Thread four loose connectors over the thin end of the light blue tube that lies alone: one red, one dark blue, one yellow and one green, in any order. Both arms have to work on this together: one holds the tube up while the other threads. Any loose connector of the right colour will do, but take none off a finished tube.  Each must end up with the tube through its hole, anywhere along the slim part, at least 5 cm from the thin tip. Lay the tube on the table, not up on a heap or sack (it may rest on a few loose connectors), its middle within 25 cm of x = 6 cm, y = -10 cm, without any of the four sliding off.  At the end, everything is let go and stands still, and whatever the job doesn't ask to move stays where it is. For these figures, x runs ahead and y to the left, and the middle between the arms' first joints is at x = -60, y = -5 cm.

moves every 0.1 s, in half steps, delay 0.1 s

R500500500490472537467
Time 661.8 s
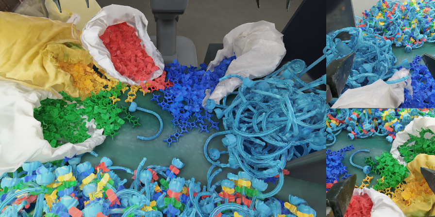C563 R426596390522558422404500473088e386542541 L592591395475522406403500526088e631601547

R500500500479446571468
R504498500476436581460e520468503
R504500502476434583460e528456503
R516532499499454558470
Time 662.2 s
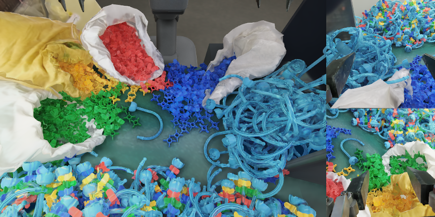C563 R427595389524557421440445442041e386539539 L592591395475522406403500526088e631601547

R534550488515474527484
R545556482519476521495
R547558482521476521500
R547558482521478521500
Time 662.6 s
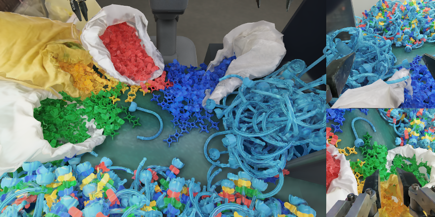C563 R435606388524571434462444426025e384533526 L592591395475522406403500526088e631601547

R547556480521478521500
R547558482521476521500e521444389
R547558482521476521500e539434388
R543562484521476523500
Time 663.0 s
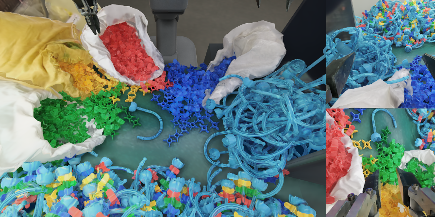C563 R444618385522582448483451415025e386525504 L592591395475522406403500526088e631601547

R543562484521476523500
R543562484521478523500
R545560482521476523500
R545560482521476523500
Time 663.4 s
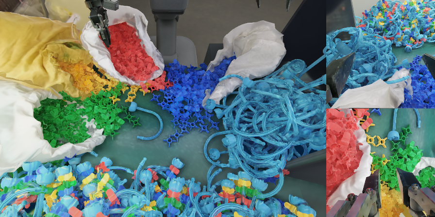C563 R453630383516592464504463407025e398515482 L592591395475522406403500526088e631601547

R543558480521476523500
R545558482521476521500
R545558480519478521500
R543560480519478523500e604504401
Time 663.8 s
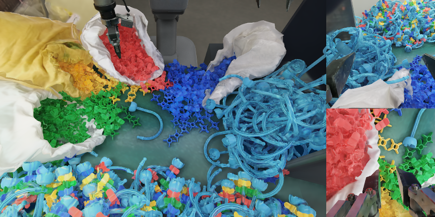C563 R461642380506598479524478405025e415513461 L592591395475522406403500526088e631601547

R545560482519476523500e606514405
R545558480519476523500
R545558480521476521500
R545558480521476521500
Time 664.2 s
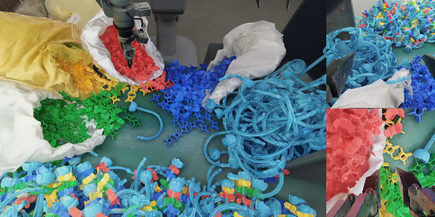C563 R467652378494599491539494408025e431515446 L592591395475522406403500526088e631601547

R545560480519478521500e568570419
R531538487511486514500e520556445
R534536490510490508500
R532534489513488511500
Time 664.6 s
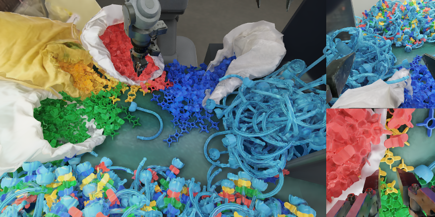C563 R473662376481598502551511415025e444527432 L592591395475522406403500526088e631601547

R531536487513486513500
R522522491506490506500e501548468
R516518491504492504500e483548473
R520520499506496504500
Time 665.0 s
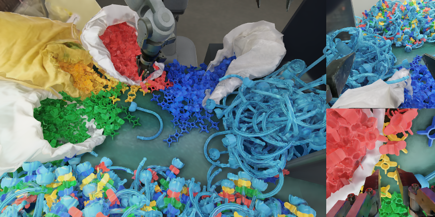C563 R476667375473596505556520420025e450534426 L592591395475522406403500526088e631601547

R522522497506494506500
R516516495506494504500e507538480
R512514495504494504500e495538482
R516516497504496502500
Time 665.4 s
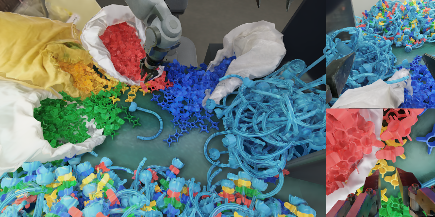C563 R479670374469595508559525423025e451541422 L592591395475522406403500526088e631601547

R516514499504496504500
R512512495504496504500
R508508498e500524490
R502504498e490518492
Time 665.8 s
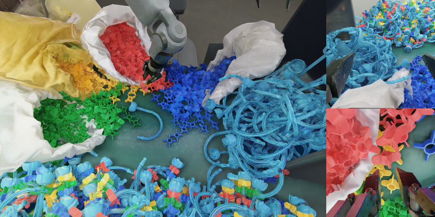C563 R481672373466594509560529425025e453545420 L592591395475522406403500526088e631601547

R504504502
hold
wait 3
R494516504
R488530509
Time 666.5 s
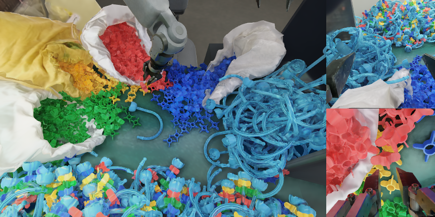C563 R481673373467594509560528425025e451548419 L592591395475522406403500526088e631600548

R486534511 Le502470510
R486532509 Le503462512
R488524505e484522493 L500504500
R488520505e482524493
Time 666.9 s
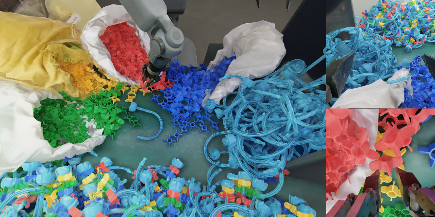C563 R479678374467594509560528425025e450550419 L592591395475523406403500526088e631597549

R498514506
R500510504 Le500462510
R500504502500500500484 L476516491502508494495e514450493
R500502502500500500484 L455538482503514486495
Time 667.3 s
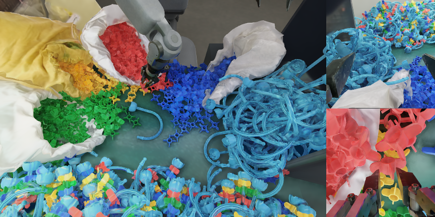C563 R478681375467594510560529425021e448553418 L590591394474523406404502528087e633594547

R500500500500500500488 L441542477503518486500
Re488512497 L461530484504512492500
Re488512497 L461530484504512492494
R504502504 L453536478503516488494
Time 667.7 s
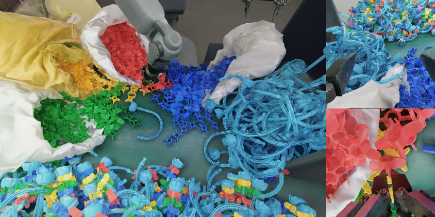C563 R478681375467594510560529425008e447553418 L581598390467528410408510537082e638588539

L441544477505520486500e531464435
L463530486504512492500e518472457
R498500498500500500492 L463528486502512492495
R498500500500500500492 L453534478501514488495
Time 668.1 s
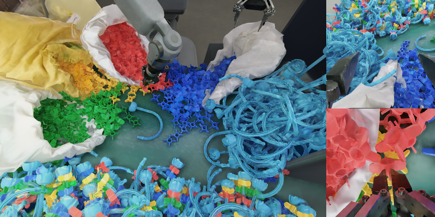C563 R478681375467594510560529425004e447554417 L572604386460533414413517547077e643584529

L439544477505518488500
L461530486504512492500
L463530484504512492494
L451538478504516490494
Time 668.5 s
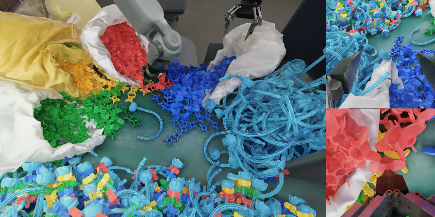C563 R478681375467594510560529425002e447554417 L563610382455538419420523555072e646582516

L439544477505520488500
L463532486504512492500
R500472498e488490505 L463530484504512492495
R498444494500502498499e482472511 L451538480504516490495
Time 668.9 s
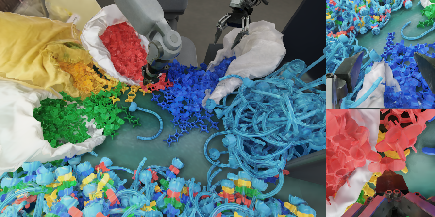C563 R477680376467594510560530425002e446553418 L554617378450544425428528564067e647580502

R499426488498504494499 L439544477503518488500
R497446488 L461532486504510492500
R491460478500506492499 L461532486504512492494
R485464473501512484499 L451538480504516490494
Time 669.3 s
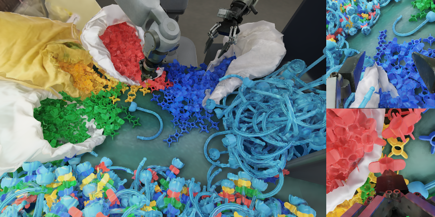C563 R477669374470595512559528424002e441548420 L544623375447550431438533571062e646579488

R478456457499516480499e463478516 L439546477505518488500
R485468469497510488499e483478513 L461530484504512492500
R481470469496510490499 L461530484504512494494
R481470475499514484499 L451538480506516490495
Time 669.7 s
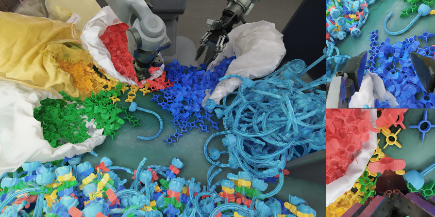C563 R475663369482597514555522419002e436546422 L536630370445556438448536578057e643578474

R474464465499518480499 L437546479505518488500
R483474475499510488499e484486511 L461530484504512494500e475482445
R487470481499510488499e489478513 L461530486504512494494e471476445
R481462481499512486499 L453536478503514488494
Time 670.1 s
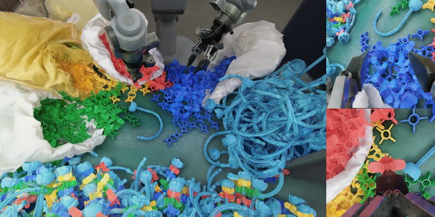C563 R473658365494599516550517415002e430545424 L527637367444562445459537583052e637575461

R473456475497516482499 L437542477503520486495
R481470483497512488499 L459528484504512494500
R487466487499510486499e487478517 L459528482504510494494
R487458489499512482499e485474519 L447538480506516490495e447476436
